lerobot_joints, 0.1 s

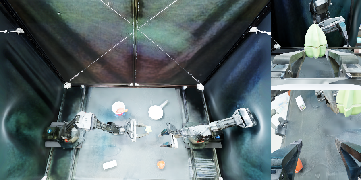R joints 10 -41 72 -3 -5 28, -60 -178 152, -17 87 -47, 93 -2 -37, 63. L joints 2 32 30 1 -73 0, 12 -93 142, 1 -98 18, -100 -1 0, 41. Camera -226 7 1235, 45 -1 -89, 0 -100 2
{"right_j1.pos": 9.6, "right_j2.pos": -40.9, "right_j3.pos": 72.3, "right_j4.pos": -3.3, "right_j5.pos": -4.6, "right_j6.pos": 27.9, "right_grip.pos": 99, "left_j1.pos": 1.8, "left_j2.pos": 32.1, "left_j3.pos": 30.5, "left_j4.pos": 0.8, "left_j5.pos": -73.2, "left_j6.pos": 0.3, "left_grip.pos": 64}

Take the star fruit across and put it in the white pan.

{"right_j1.pos": 3.4, "right_j2.pos": -41.7, "right_j3.pos": 77.1, "right_j4.pos": -6.2, "right_j5.pos": -16.5, "right_j6.pos": 21.2, "right_grip.pos": 100, "left_j1.pos": 1.8, "left_j2.pos": 32.1, "left_j3.pos": 30.5, "left_j4.pos": 0.8, "left_j5.pos": -73.2, "left_j6.pos": 0.3, "left_grip.pos": 0}
